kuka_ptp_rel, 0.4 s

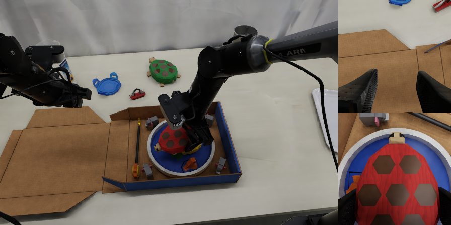R joints 37 111 -68 23 48 -87, 250 -13 82, -11 31 -94, 94 35 0, 81. L joints -4 82 -47 -6 35 8, 317 259 164, 40 -6 -92, -17 -99 -1, 44. Camera -49 37 548, 63 -4 -78, -9 -100 -2

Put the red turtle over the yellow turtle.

R: PTP_REL {A1 0.07, A2 3.13, A3 1.97, A4 2.08, A5 -4.65, A6 -2.92}
R: GRIP(78.3)
